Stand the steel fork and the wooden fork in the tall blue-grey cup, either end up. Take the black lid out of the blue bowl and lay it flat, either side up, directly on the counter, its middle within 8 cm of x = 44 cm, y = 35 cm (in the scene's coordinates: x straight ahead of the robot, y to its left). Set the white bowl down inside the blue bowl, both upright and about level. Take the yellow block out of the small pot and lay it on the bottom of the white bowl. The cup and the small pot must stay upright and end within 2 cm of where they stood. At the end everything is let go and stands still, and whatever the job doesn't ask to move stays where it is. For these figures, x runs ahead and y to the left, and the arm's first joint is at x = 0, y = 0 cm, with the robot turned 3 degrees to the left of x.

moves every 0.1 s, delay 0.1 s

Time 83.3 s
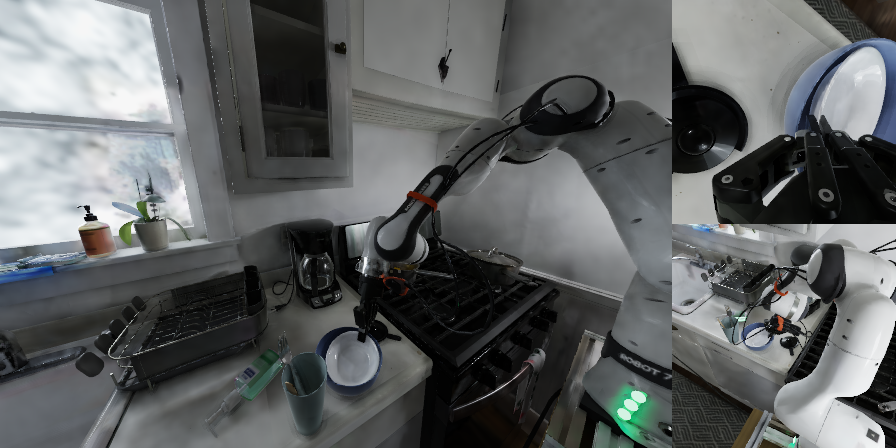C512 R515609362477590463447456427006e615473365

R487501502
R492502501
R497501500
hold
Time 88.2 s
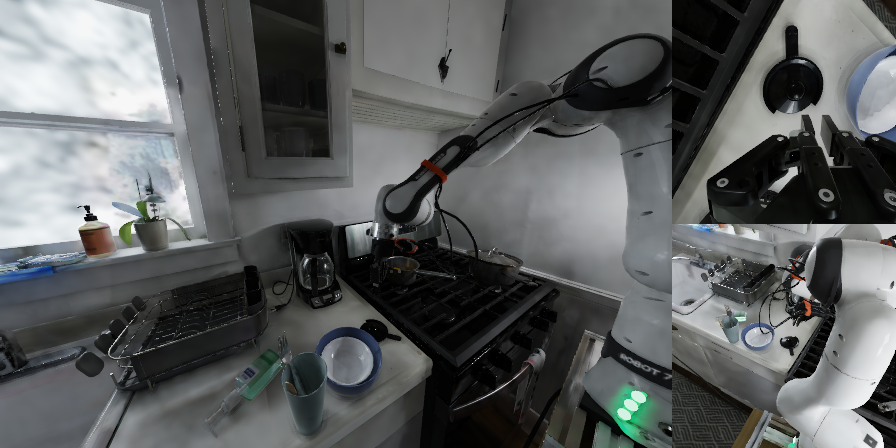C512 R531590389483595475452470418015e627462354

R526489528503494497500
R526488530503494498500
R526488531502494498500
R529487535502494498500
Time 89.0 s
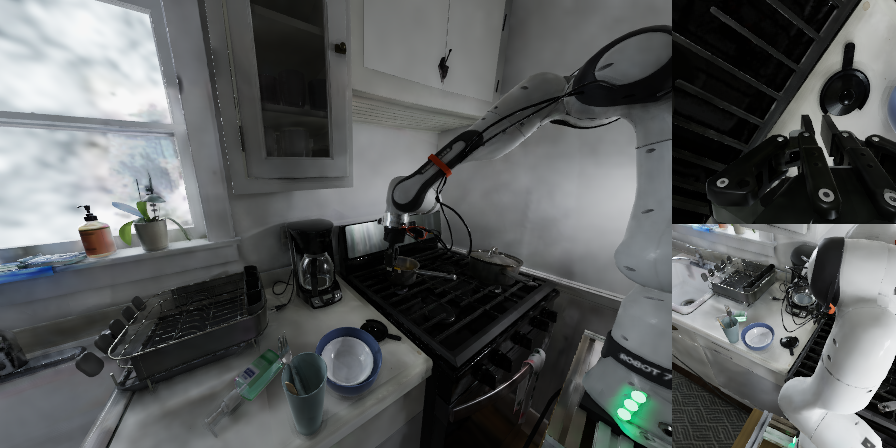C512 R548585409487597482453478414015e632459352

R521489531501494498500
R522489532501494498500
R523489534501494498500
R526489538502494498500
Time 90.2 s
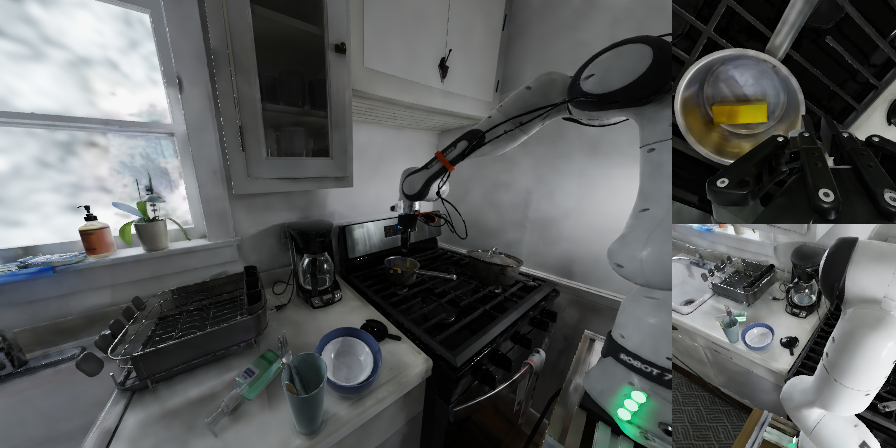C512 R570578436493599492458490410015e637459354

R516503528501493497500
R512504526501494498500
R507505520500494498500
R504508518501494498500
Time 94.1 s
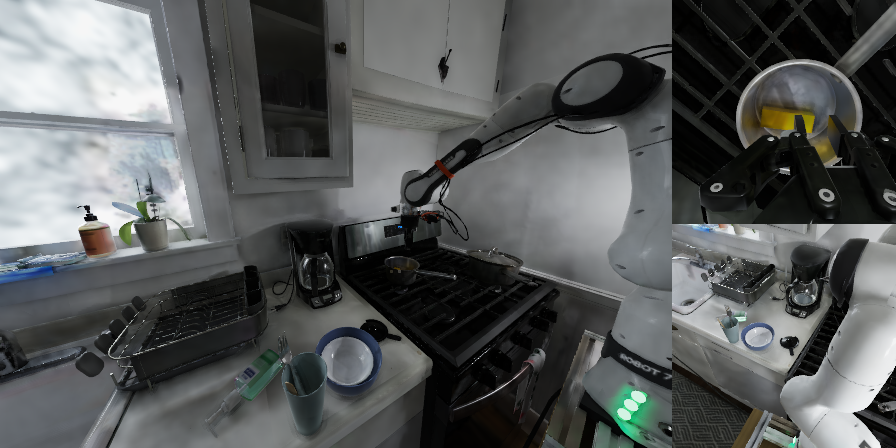C512 R579580449500600501472501404032e637461358

R497465502504476503505
R496467503504475504500
R496478502503474504500
R496488502503474504500
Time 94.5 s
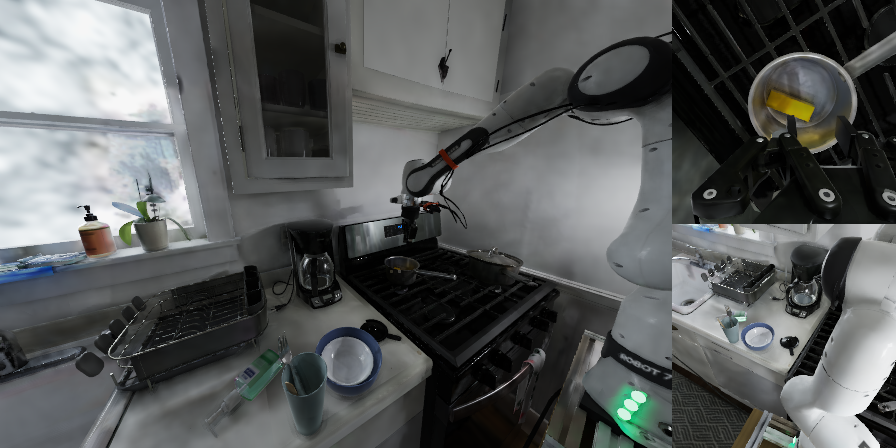C512 R579571451499600506493506400042e638459354

R496499501503474504500
R495505501503473504500
R493511502504473505500
R492515504505474506500
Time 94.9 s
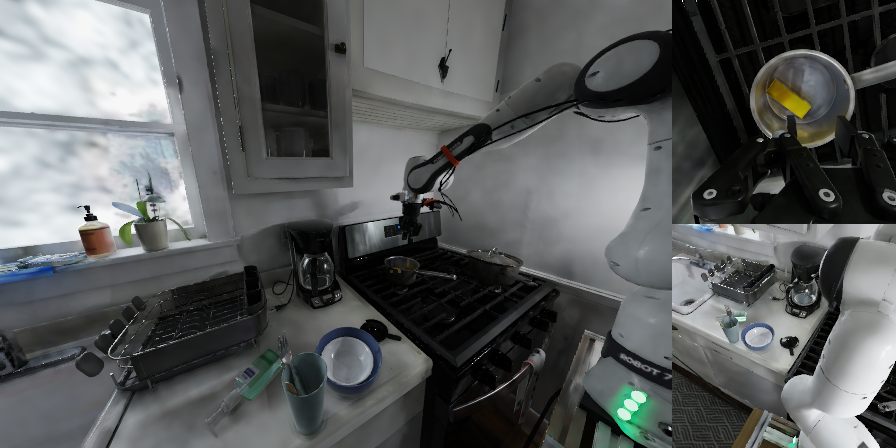C512 R579568451497600508523508403042e639458352

R490520505505474507500
R489524506505474507500
R488530507505474507500
R487534508505474507500
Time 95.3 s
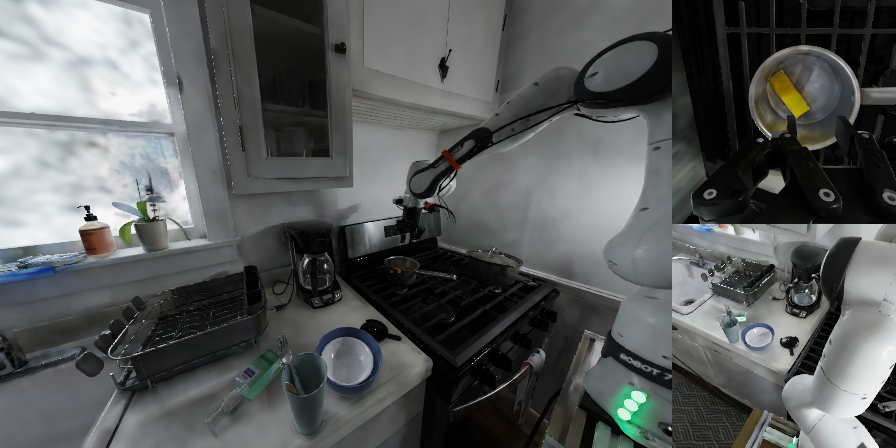C512 R578572452492599510549513413042e639458353

R486540509505474507500
R485544509505474507500
R484548509505474507500
R483551510505475507500
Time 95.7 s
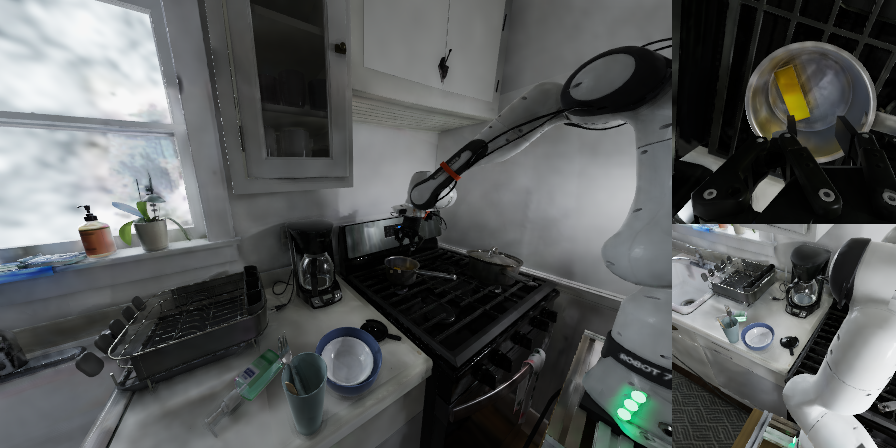C512 R576582453487599511570517431042e640461358

R486540509504482506500
R487539510504484505500
R488535510504485504500
R487533511504485504500
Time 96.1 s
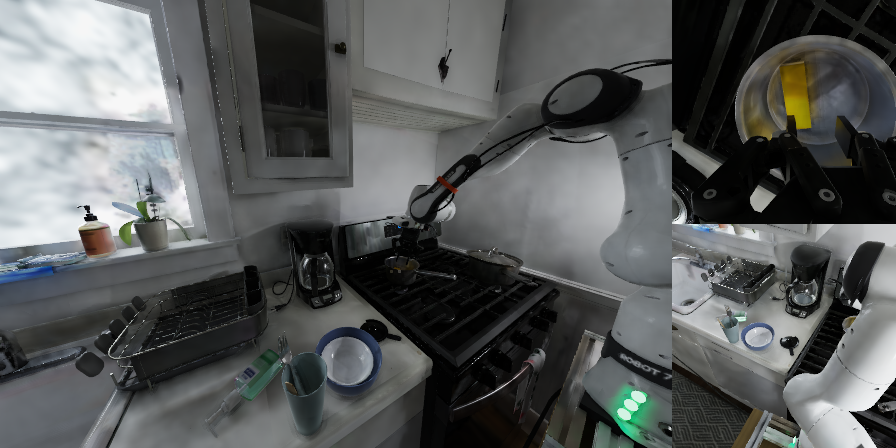C512 R574595453482598510582520446042e640465366

R487529511504488505500
R487525512503492505500
R487521513503496505500
R487518513502498504500
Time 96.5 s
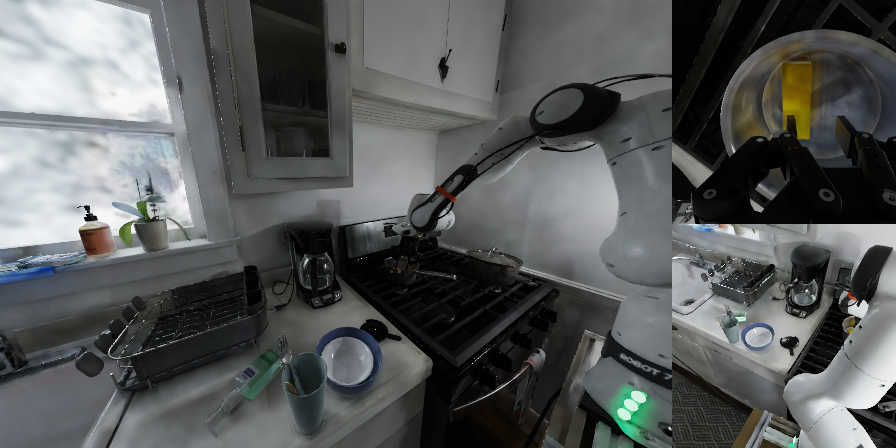C512 R573602453480598509587522456042e640469372

R488516513502499504500
R489514513502499503500
R489514513502499503500
R489514512503500503500
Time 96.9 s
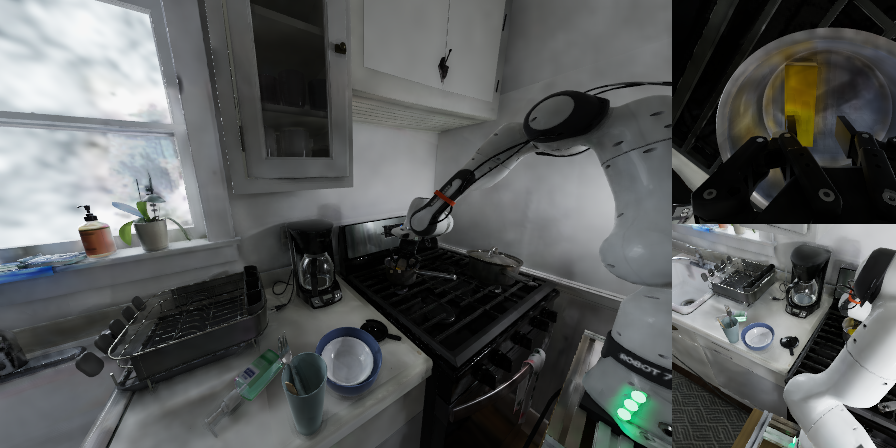C512 R572606453479597509588522458042e640471374

R489514512503500503500
R490512511502500503500
R491509511502501503500
R492507511502501503500
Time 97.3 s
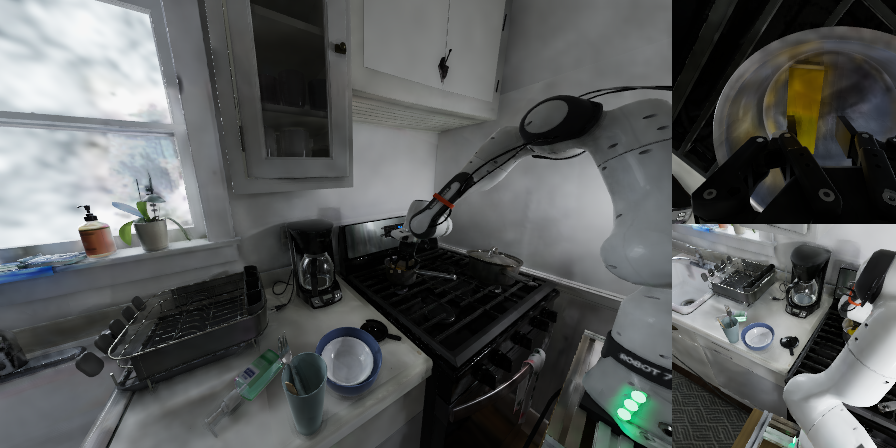C512 R571608454479597509588523459042e640473376

R493506511502501503500
R493506510502501503500
R493506510502501503500
R494506508
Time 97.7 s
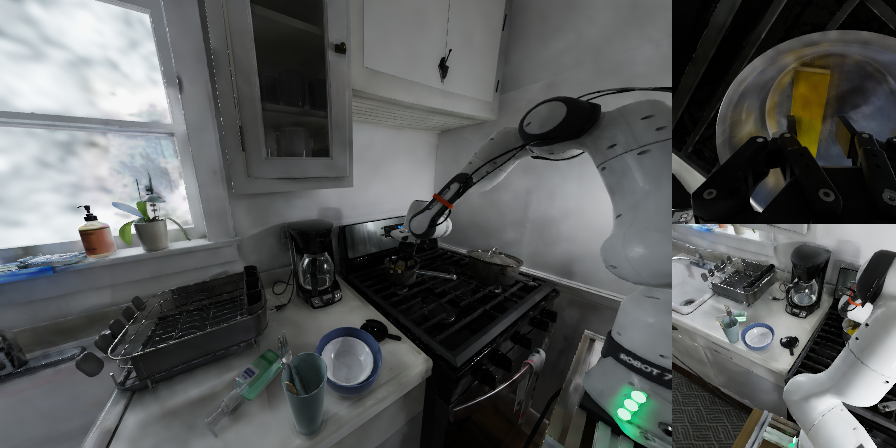C512 R571608455478597510588524459042e640473377

R496505505
R498504503
R499500502
R499498501
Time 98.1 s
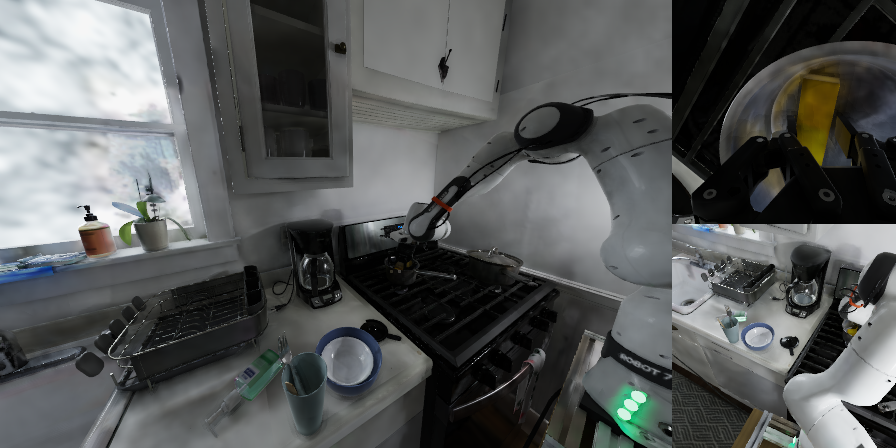C512 R570610456476597510587526459042e640475379

R500496500
R500497499
R501498498
R501498497
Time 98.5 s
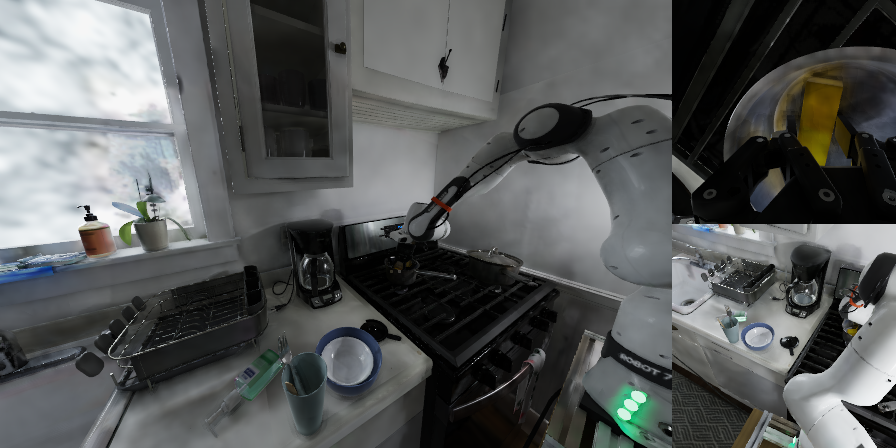C512 R569610457476596511587526459042e640476379

R501498498
R501498498
R501498498
R502498498
R502498498
R502498498
R502498498
R502499497
R502500497
R502501497
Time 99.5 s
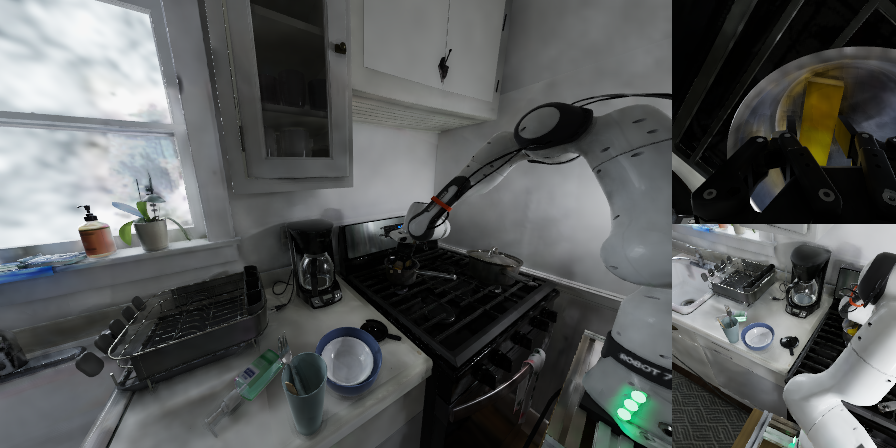C512 R569610457476596511587526459042e640475379

R501501497
hold
hold
hold
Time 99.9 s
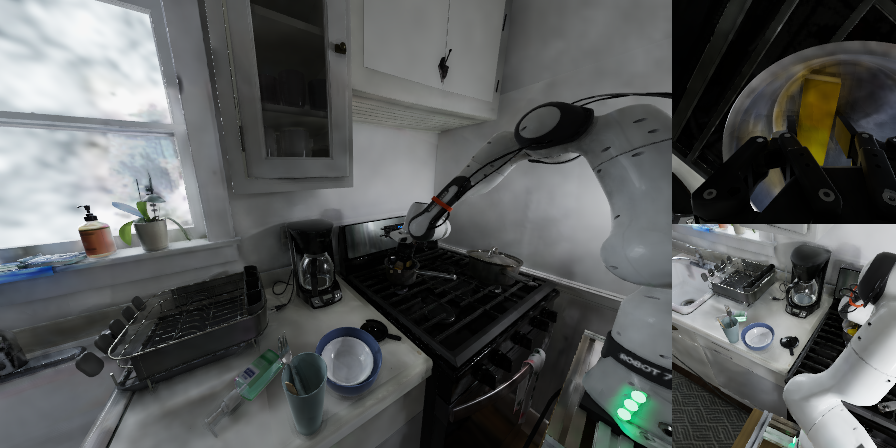C512 R569610456476597511587526459042e640475379

hold
hold
R500500500500500500460
R500500500500500500460
R500500500500500500462
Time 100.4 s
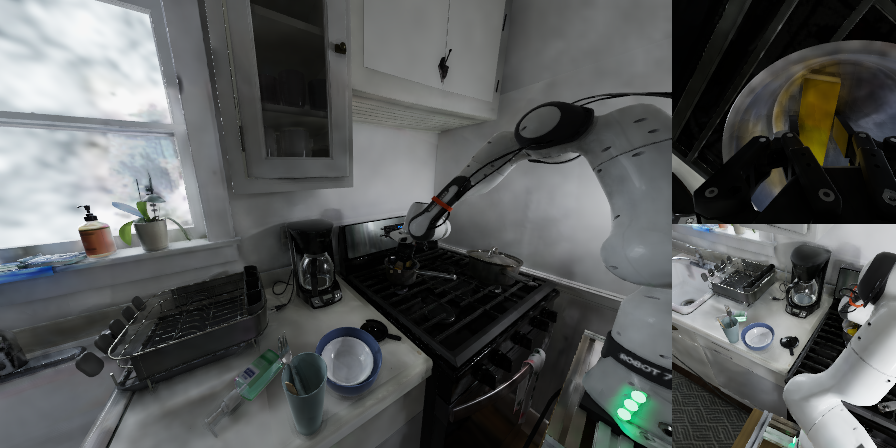C512 R569610456476597511587526459035e640475378

R500500500500500500468
R500500500500500500468
R500500500500500500468
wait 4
R503487499
R507473497
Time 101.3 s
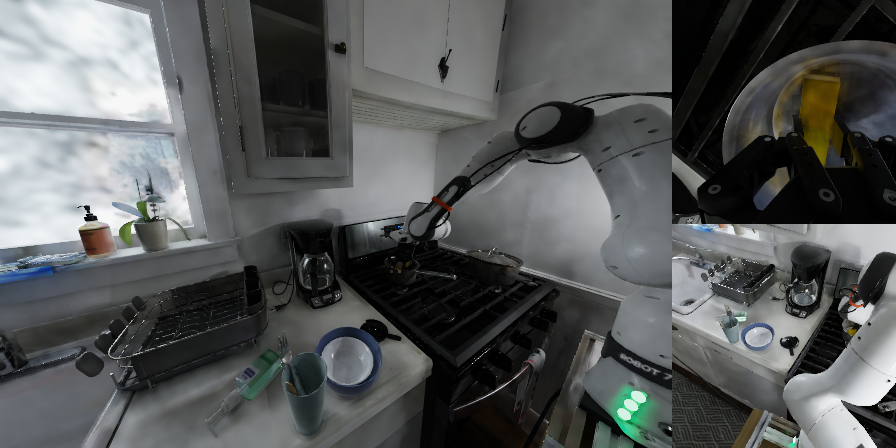C512 R569610456476597511587526459032e640474378

R511457495500501500490
R515445493499503499490
R509439481498511499490
R501437471498518499490
